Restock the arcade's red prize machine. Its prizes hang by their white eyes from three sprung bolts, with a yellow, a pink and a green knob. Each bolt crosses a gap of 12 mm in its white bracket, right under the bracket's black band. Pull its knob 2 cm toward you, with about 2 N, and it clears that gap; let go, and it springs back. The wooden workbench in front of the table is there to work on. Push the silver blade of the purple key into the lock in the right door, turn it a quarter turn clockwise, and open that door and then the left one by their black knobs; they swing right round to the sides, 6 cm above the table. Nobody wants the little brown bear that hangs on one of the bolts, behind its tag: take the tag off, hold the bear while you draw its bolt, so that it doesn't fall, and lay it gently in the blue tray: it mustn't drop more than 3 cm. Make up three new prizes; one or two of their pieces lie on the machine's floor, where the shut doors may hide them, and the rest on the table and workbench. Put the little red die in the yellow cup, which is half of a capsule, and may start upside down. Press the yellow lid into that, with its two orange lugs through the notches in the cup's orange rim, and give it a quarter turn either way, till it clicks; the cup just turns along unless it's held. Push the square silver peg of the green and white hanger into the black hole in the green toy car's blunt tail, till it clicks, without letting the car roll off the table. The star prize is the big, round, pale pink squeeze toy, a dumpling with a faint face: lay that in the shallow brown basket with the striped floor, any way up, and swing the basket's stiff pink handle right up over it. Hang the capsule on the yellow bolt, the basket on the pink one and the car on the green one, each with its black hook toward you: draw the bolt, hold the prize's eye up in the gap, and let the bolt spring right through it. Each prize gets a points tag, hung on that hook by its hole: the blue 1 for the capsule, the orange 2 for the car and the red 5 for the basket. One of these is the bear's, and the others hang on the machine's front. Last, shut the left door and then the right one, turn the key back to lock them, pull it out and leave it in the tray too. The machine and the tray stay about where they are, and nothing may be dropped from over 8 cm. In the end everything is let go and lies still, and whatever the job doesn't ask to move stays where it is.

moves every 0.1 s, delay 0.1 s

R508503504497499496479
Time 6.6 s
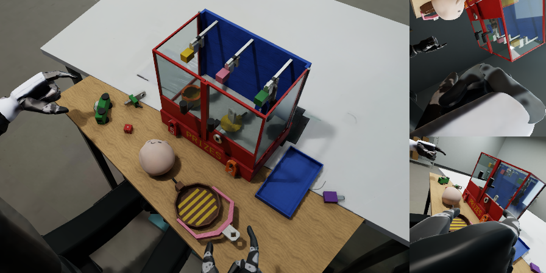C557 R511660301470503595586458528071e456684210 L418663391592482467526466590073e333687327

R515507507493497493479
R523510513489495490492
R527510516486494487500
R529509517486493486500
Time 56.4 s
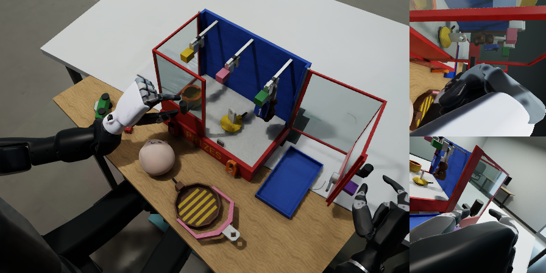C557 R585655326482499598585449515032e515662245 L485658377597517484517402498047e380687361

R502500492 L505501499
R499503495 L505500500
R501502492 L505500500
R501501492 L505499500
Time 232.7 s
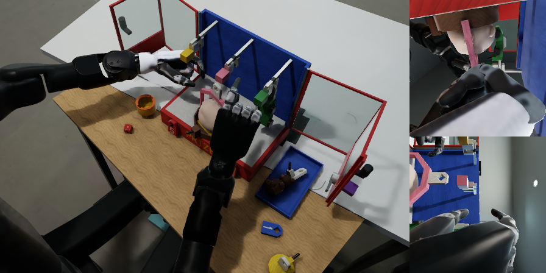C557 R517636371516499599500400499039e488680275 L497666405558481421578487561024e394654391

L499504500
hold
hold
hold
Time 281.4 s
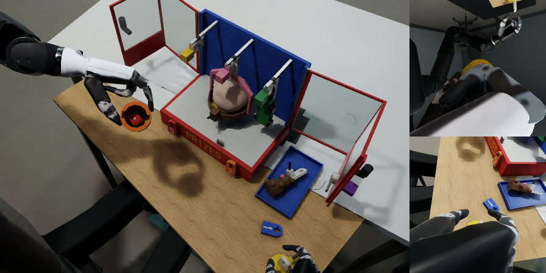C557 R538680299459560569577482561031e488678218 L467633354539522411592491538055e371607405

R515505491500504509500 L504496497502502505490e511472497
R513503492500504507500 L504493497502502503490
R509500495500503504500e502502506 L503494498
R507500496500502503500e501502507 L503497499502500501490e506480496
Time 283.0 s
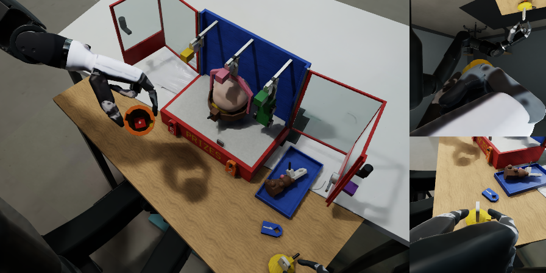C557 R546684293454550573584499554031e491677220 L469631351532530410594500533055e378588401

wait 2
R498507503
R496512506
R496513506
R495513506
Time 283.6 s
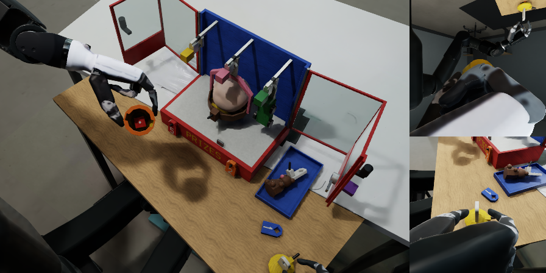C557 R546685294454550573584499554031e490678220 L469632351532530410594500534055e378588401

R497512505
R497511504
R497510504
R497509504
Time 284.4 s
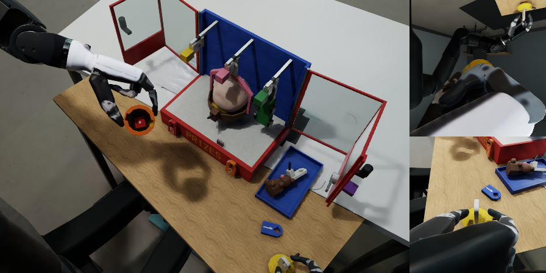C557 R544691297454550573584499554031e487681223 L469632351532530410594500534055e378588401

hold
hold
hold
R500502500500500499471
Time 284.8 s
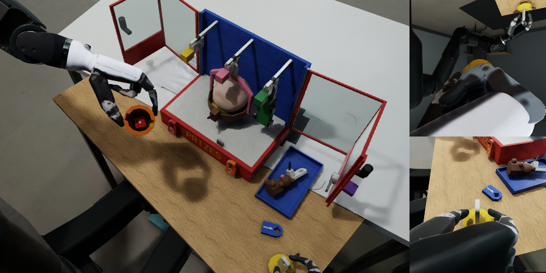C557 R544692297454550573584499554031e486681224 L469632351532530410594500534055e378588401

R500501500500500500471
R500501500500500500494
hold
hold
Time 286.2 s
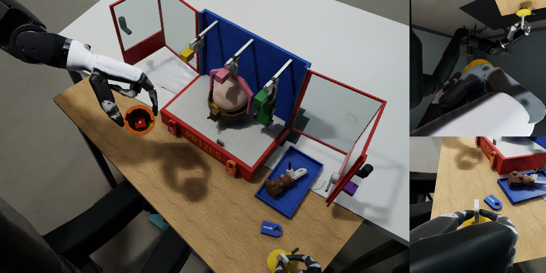C557 R541684298450547573581495559006e488680224 L469632351532530410594500534055e378588401

R468460520513486497498
R463458523513485497498e507496500
R462458524512485498498e509494500
R462461521510486497498
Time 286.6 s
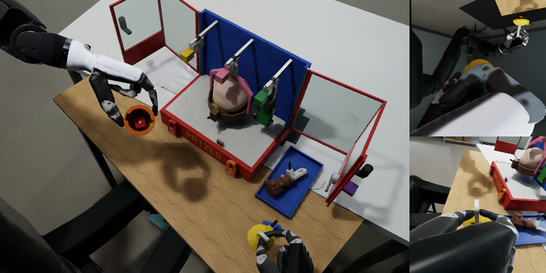C557 R528669306437536569568482571006e489680226 L469632351532530410594500534055e378588401

R462459522511487497498
R459458523512486498498
R457458523512486498498e512496513
R457458522512487498498e513495513
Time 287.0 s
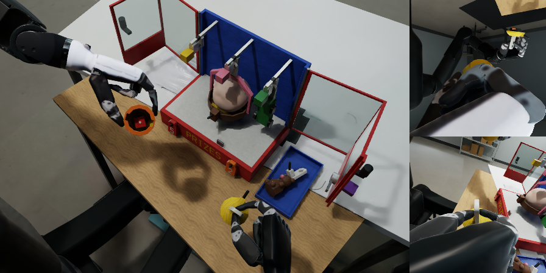C557 R513654315426527562554469578006e492680231 L469632351532530410594500534055e378588401

R458460519511487497498
R458458519512487497498
R456457520513487498498
R455456519514487499498e513494530
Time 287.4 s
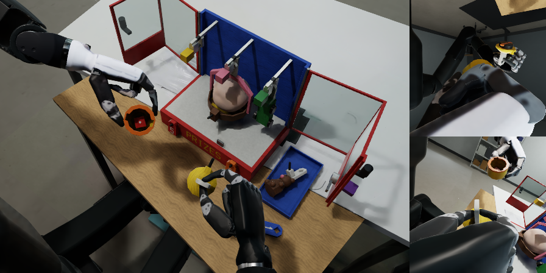C557 R498639323417521552540457581006e496679238 L469632351532530410594500534055e378588401

R455455518514487499498e515491529
R461464513510489498498
R466468510509491498498
R479480505506495499498
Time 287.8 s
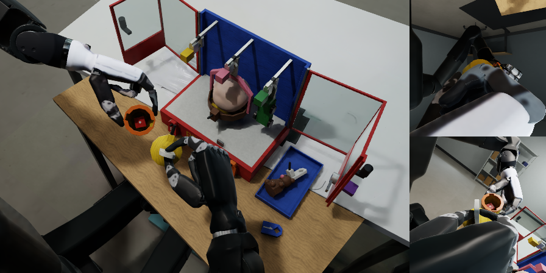C557 R483625329411514543528444578006e500677249 L469632351532530410594500534055e378588401

R489490501503497499498e506495503
R496496499e506495496
R498499499
R498499498
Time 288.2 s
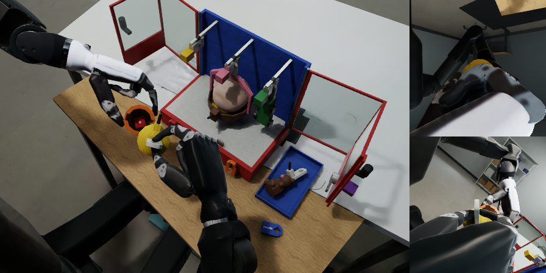C557 R480621331409513540526441577006e501676253 L469632351532530410594500534055e378588401

R498499498
R498499499
hold
hold
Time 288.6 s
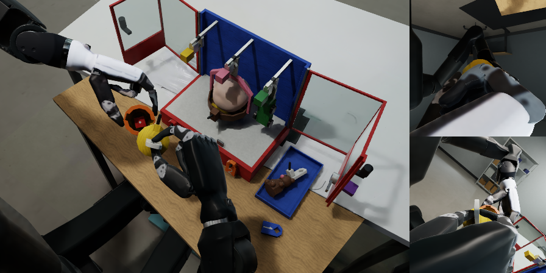C557 R479621330409513540525441577006e503674252 L469632351532530410594500534055e378588401

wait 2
R495493505497500499498
R490486511494499498498
R491487512493500494498
R493486513494501493498e547434495
R495491511497501494498e530454500
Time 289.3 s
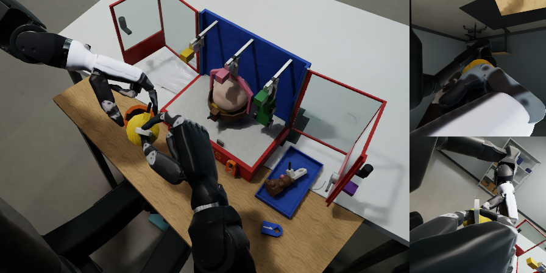C557 R475617335408513538525447581006e517660247 L469632351532530410594500534055e378588401

R497496508500500494498
R498497506
R499502506e507487499
R500504506e507485497
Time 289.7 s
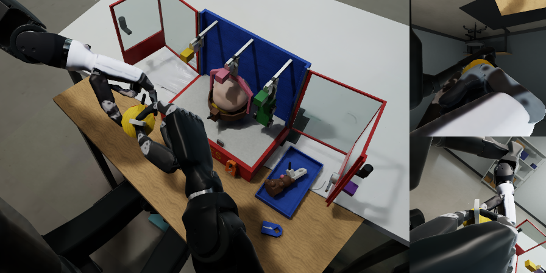C557 R473615337409518537522446581006e523649247 L469632351532530410594500534055e378588401

R501505504
R502502503
R501501502e502495499
R502500501e502495499
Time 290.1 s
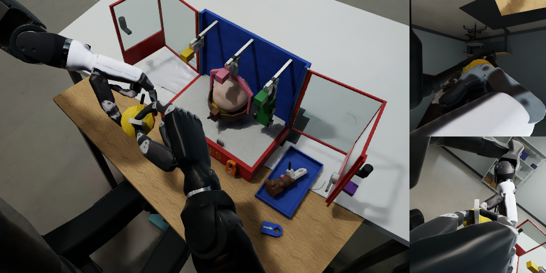C557 R472617338409518537522447582006e525647247 L469632351532530410594500534055e378588401

R502500501
R502499501
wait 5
R501501501
R501503503
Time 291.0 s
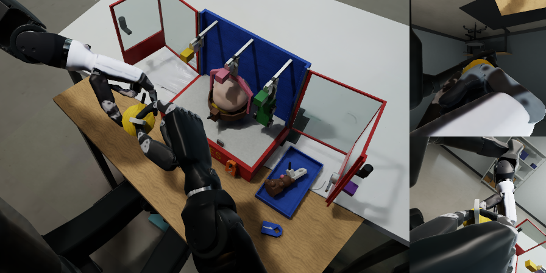C557 R473617339409518537522446581006e525646246 L469632351532530410594500534055e378588401

R501502502
Re504492498
Re504492497
hold
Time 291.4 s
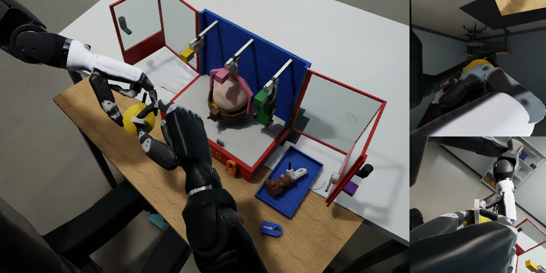C557 R473617339409518537522447582006e525645246 L469632351532530410594500534055e378588401

hold
hold
hold
R499502502
R499503503
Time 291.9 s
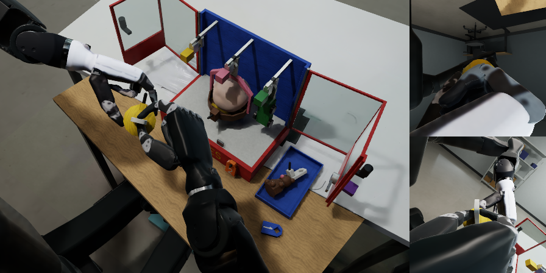C557 R473617339409518537522447582006e526644246 L469632351532530410594500534055e378588401

R499503503500498499498e505488500
R499501503501497498498e507483500
R502501502500498497498
R501500502500498497498
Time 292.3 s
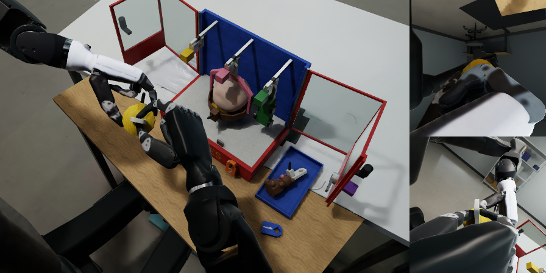C557 R473618340408519535519446582006e527641246 L469632351532530410594501534055e378588401

R499501502500498498498
R498501502501498498498
R498502501e503490500
R498503500499501500498e504489499
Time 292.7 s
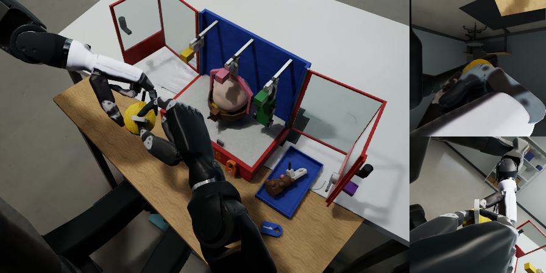C557 R473618341408521533517445582006e528639247 L469632352532530410594501534055e378588401

R498503500498502501498
R498503499499502501498
R498503499499502502498
R498503499e502494497
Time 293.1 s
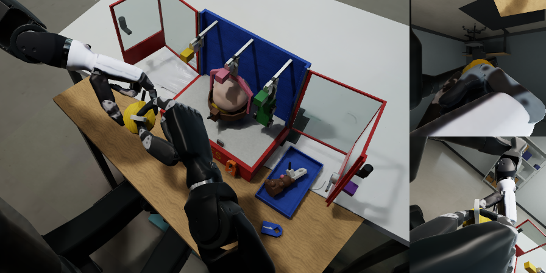C557 R473618341409520535519445581006e529637247 L469632352533530410594501534055e378588401

R498503499499502502498e503491497
R498505499498502501498
R498503499498502501498
R499503499499502502498
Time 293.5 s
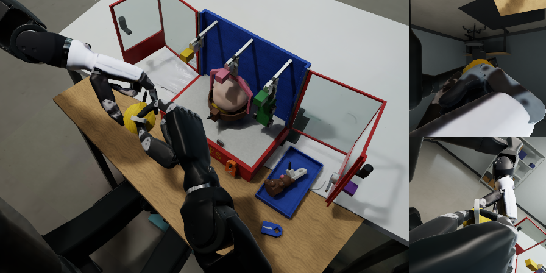C557 R473619341409517538524446581006e529636246 L469632352533530410594500534055e378588401

R499503499499502502498
R499503499e503491498
R499502499499502502498e503489499
R500504500498502501498
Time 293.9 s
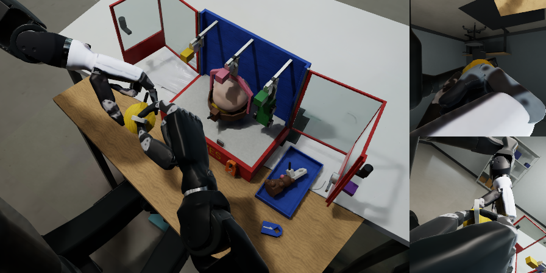C557 R473619341410515541528447580006e529635246 L469632352532530410594500534055e378588401

R499503501
R500504503499502501498
R500504503499501500498e502491503
R499504503e503488503
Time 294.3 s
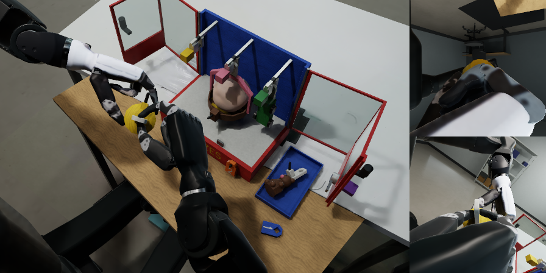C557 R473620342411514543530448580006e530634246 L469632352533530410594501534055e378588401

R499503502499498498498 L500499498
R499502501499497498498 L500499498
R499502501500497498498
R499503501500497498498
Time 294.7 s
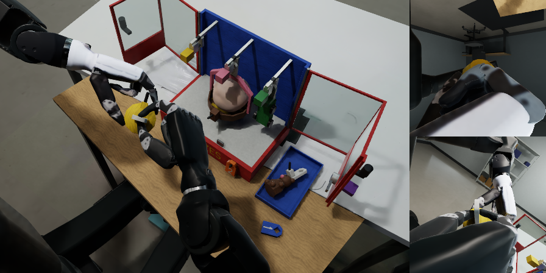C557 R473620342410515541528448581006e530631246 L469632352533530411594500535055e378588401

R498503501500497498498
R498504501500498497498
R498505501500498498499
R497506501
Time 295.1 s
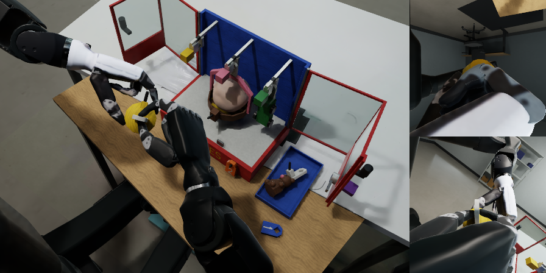C557 R473620343409517539525446581006e530630247 L469632353533530411594500535055e378588401

R498506501e501497502
R497505500e501496502
R498504500 L500498499
R498503500 L500498499
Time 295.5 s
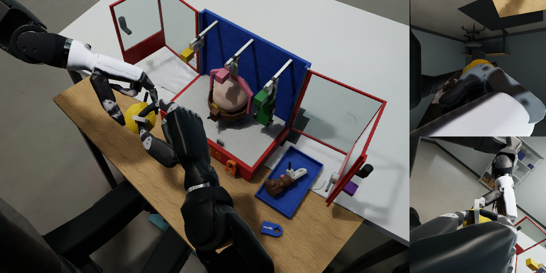C557 R473621343409516538524446581006e531630247 L469632353533530411594501535055e378588401

R498504500 L500498499
R498504500 L500498499
R498503500 L500498499
R498503500 L501498499
R498503501 L501498499
R498504501
R498504500
R498504500
R498504500
R498505501500500499499
R498507503501500499499
R497508503502500499499
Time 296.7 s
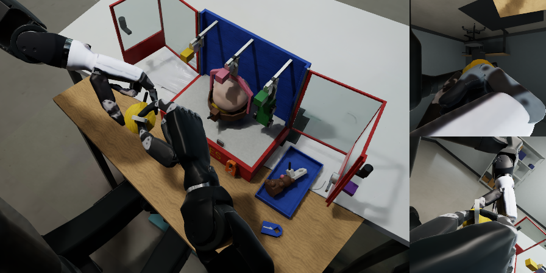C557 R473621343409517538523445580006e531629247 L469632353533530411594501535055e378588401

R497508503 L500499499
R496509503501500500498 L500499498
R496509503502500500498 L501498497
R496510503499500500498 L501498496
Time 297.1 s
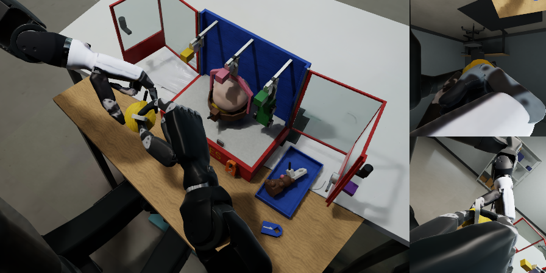C557 R472621343410517540523440577006e530631248 L469633353534531411593501536055e377588401

R496509503 L501498496
R496508502496499500498 L501497495
R497508502494498501498 L501497495
R497509502493498500498 L501496495
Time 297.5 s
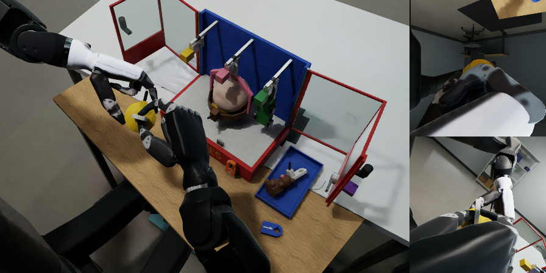C557 R472621344410515540524441577006e530632248 L469633354534531411593502536055e377588401

R497509502493498499498 L501496495
R498505498495499499498 L501496495
R499501495496499499498 L502496496
R500502496497499499498 L502496496
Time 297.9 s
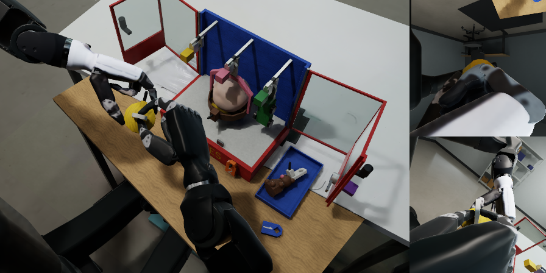C557 R472621344409516538524444580006e531630248 L468633353533530411594502535055e377588401

R500504498 L502498498
R498505499
R498505499
R498505500
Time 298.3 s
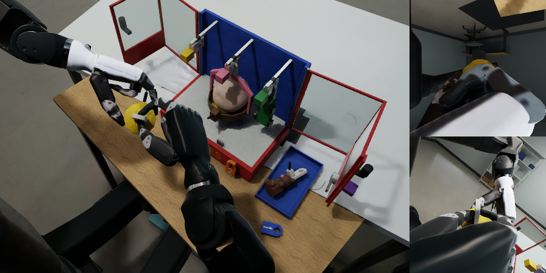C557 R473620343409517538523445580006e531629247 L469632352533530410594501535055e378588401

R499505500
R498505500
R498505499
R498505500
R499505500
R498505500
R498505499
R498505500
R498505500498497498498 L500499500499504502490
R498505500499494496498 L500499501498507505490
R499505501500492494498 L502498502498510506490
R500505501501491493498 L503498503499511507490e511483493
R500506502500491492498 L504499503498510508490e515482493
